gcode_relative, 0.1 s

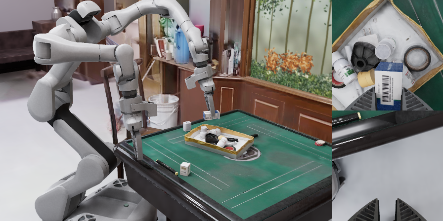R 446 -390 150, 14 -4 -99, 62 -78 11, 22. L 598 164 158, 24 1 -97, -48 87 -11, 33. Camera 1032 -1661 847, -33 88 -34, 94 35 0

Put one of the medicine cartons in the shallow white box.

T1 G91 G1 X0.0 Y0.0 Z0.0 A0.0 B0.0 C0.0 S23.4
T2 G91 G1 X16.5 Y2.0 Z-12.0 A0.3 B-0.9 C4.7 S29.3
